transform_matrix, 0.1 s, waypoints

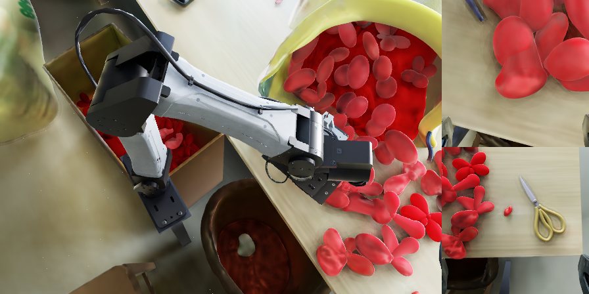R 273 -270 313, 47 1 -88, 1 -100 0, 98. L 279 69 99, 34 12 -93, 28 -96 -2, 98. Camera 6 -60 753, 22 36 -91, 86 -51 0
right matrix: 0.882 0.013 0.470 0.273 0.011 -1.000 0.007 -0.270 0.470 -0.001 -0.883 0.313; gripper: 0.098
left matrix: 0.897 0.284 0.339 0.279 0.260 -0.959 0.116 0.069 0.358 -0.016 -0.934 0.099; gripper: 0.098

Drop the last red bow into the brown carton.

right matrix: 0.882 0.012 0.471 0.273 0.010 -1.000 0.007 -0.270 0.471 -0.001 -0.882 0.313
left matrix: 0.891 0.300 0.342 0.282 0.277 -0.954 0.115 0.069 0.361 -0.008 -0.933 0.089; gripper: 0.093
